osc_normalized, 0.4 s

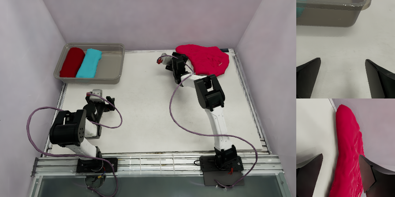R 637 -165 62, 95 -3 -31, 28 -36 89, 67. L 352 291 67, 98 -12 -18, -11 -99 9, 82. Camera -174 27 956, 51 2 -86, -1 -100 -3

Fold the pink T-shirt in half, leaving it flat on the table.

[0.253, -0.041, -0.107, -0.369, 0.106, -0.062, -0.61, 0.000, 0.000, 0.000, 0.000, 0.000, 0.000, -1.00]
